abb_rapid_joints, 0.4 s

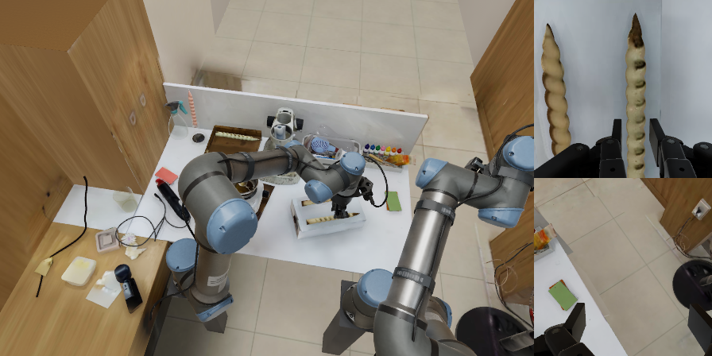R joints -106 -55 -111 -77 82 15, 286 -561 416, 40 -26 -88, -55 -84 0, 88. L joints -135 -104 -106 -60 90 24, 289 -170 113, 0 1 -100, -94 -34 0, 26. Camera -382 -25 1265, 56 9 -82, 17 -99 0
T_ROB_R: MoveAbsJ [-106.0,-55.1,-110.9,-76.7,82.2,14.8], vmax, fine, tool0;
T_ROB_R: g_MoveTo 87.6;
T_ROB_L: MoveAbsJ [-135.0,-103.6,-106.1,-60.2,90.2,24.5], vmax, fine, tool0;
T_ROB_L: g_MoveTo 25.8;

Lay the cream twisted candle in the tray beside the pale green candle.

T_ROB_L: MoveAbsJ [-135.3,-103.9,-106.3,-59.9,90.2,23.9], vmax, fine, tool0;
T_ROB_L: g_MoveTo 33.2;
